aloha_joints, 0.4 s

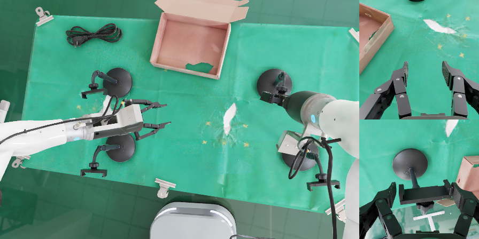R joints 122 -58 -94 28 -77 -77 -83, 563 -325 195, 24 13 -96, 19 97 18, 82. L joints -106 65 124 -37 4 52 13, 523 2 134, 20 -72 -66, -97 -26 0, 51. Camera 454 -192 969, 6 18 -98, 2 -98 -18
[-1.852, 1.134, 2.171, -0.645, 0.067, 0.911, 0.225, 0.50, 2.122, -1.016, -1.637, 0.491, -1.352, -1.345, -1.442, 0.82]

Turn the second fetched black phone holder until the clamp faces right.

[-1.852, 1.134, 2.171, -0.645, 0.067, 0.911, 0.225, 0.50, 2.119, -1.016, -1.636, 0.494, -1.350, -1.342, -1.442, 0.56]
